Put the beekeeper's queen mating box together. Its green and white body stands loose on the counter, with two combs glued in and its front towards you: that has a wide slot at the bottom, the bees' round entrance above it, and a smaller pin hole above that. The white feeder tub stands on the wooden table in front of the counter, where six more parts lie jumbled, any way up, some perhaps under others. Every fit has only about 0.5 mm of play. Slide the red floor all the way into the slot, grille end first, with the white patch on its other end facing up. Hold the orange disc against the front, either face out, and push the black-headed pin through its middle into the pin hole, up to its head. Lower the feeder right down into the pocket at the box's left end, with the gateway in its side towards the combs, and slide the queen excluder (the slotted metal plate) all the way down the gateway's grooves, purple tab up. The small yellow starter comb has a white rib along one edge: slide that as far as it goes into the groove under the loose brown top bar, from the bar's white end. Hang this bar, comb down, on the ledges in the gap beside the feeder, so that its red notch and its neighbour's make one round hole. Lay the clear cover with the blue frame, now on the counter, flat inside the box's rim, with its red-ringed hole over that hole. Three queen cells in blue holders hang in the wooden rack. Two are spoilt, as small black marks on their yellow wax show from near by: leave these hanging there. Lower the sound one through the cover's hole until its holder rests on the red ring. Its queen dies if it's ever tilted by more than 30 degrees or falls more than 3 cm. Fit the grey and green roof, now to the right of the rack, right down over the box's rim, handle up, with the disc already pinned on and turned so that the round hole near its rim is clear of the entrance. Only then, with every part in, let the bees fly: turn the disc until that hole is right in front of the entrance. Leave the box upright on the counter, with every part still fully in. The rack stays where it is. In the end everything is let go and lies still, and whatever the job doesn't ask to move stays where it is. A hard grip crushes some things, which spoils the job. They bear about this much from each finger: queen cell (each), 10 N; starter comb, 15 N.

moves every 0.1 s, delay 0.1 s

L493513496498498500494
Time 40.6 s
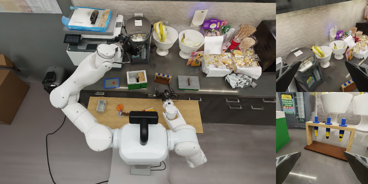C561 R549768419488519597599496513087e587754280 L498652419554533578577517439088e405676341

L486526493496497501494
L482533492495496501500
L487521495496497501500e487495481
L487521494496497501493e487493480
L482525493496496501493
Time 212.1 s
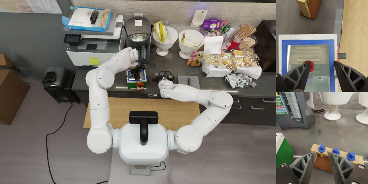C561 R543749431496557582600500505021e612688339 L500750423522598499507497400044e454656358

L500501500500500500507
hold
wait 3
L499497500
L500495500
L500490500
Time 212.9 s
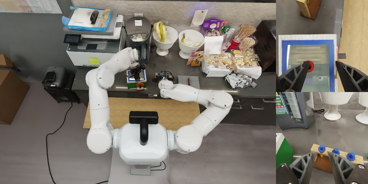C561 R543749431496557582600500505021e612688339 L500750423522598499507497400051e454656357

L500486500
L500478501
L500473501
L501481502
L501493502
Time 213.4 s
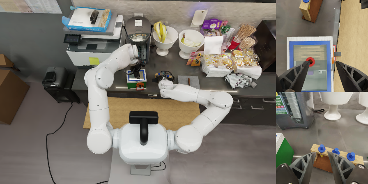C561 R543749431496557582600500505021e612688339 L500741422522598499507497400051e454653356

hold
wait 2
R499503505
R499506510
R499507510
R499504506
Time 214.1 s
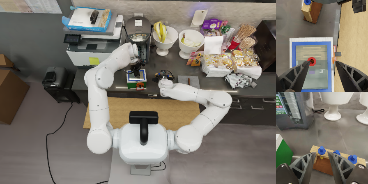C561 R543751433496557582600500505021e611689340 L500740423522598499507497400051e454652355

R499503504
R498504505
R498505505
R498505505
R499504505
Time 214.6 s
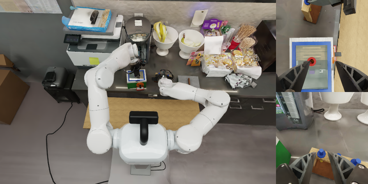C561 R543752436496557582600500504021e609690341 L500740423522598499507497400051e454652355

R499503504
R499502502
R498501500
R498500499500500500488
R498500499500500500488
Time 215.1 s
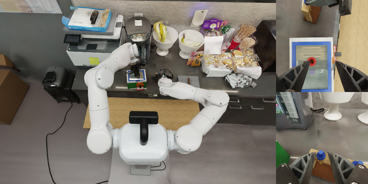C561 R543753437497557582600500504015e609690342 L500740423522598499507497400051e454652355

R498501500500500500494
hold
hold
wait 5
L501500493508502498500
L502499487516504496500
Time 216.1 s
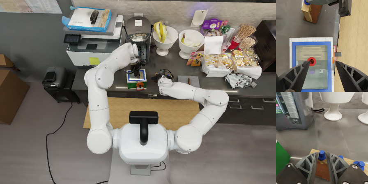C561 R542753437496557582600500504009e608690342 L500741423522598502507500400051e452651354

L504496480516505494500
L504496481516505493500
L503498482516504491505
L502500483515504489505
R500495499 L502501484514503488505
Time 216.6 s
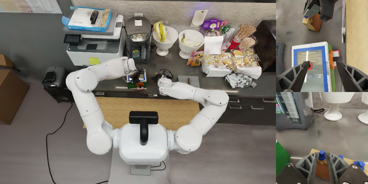C561 R542753437496557582600500504009e609690342 L502740416535589529501531405054e436643345

R500490499 L501502485514501487500
R500481500 L501503486513501486500
R501472503 L501504487511500485500
R501465504 L501506488510499485500
R500462503 L501507488510498484500
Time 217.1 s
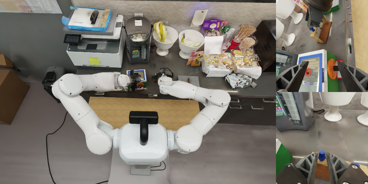C561 R542748436497559581600500504009e609688342 L504740411556567548509553416057e420648340

R488464501 L500507488509497483506e473531500
R477468499 L500508488508496483506e476533502
R467475497e484499514 L499508491505496485500
R466479497e482502516 L499509492503497488500
R465484496 L500506494504496489500
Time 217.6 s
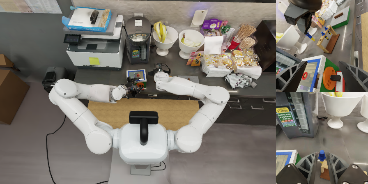C561 R533735435497558581600499504009e605684345 L505742407569541560529561426063e410661341

R480488498 L500506495502497493500
R479489498 L500506494501498492500
R472488497 L501503496503496489500
R465486496 L499506496503495489500
R467489496 L500506496503496489500
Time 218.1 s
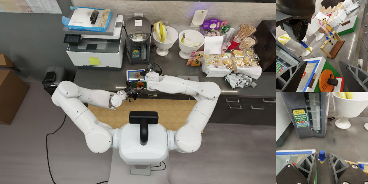C561 R517731433497558581600500504009e593684353 L505744404571522567545559433063e409672344

R466492495 L500507496502495488500
R466494495 L500507496502495488500
R470503497 L501508495502494486506
R472511499 L501509495501492484506
R485508501e484494504 L502511494500491483505
